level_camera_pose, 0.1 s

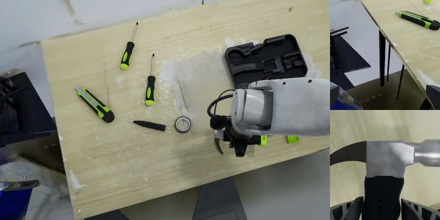R 202 876 206, 1 100 -2, 10 2 100, 34. L -391 810 -9, 13 58 80, 99 -2 -15, 80. Camera 962, 0 95 31, 100 0 0
R551719301501600498510502600034 L402703248513558580599498485080

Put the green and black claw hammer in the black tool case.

R564717311500600500505500600000
